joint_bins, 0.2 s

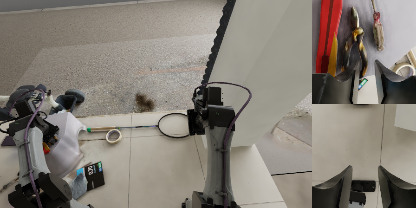R joints -11 86 111 -88 -6 -10, 276 -252 301, 47 1 -88, 0 -100 -1, 42. L joints 29 98 100 -60 -8 -29, 349 413 220, 39 38 -84, 84 -53 15, 24. Camera -42 -57 886, 64 -4 -77, -7 -100 0

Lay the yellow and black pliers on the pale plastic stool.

128 128 128 128 128 128 124 128 130 137 121 128 128 70
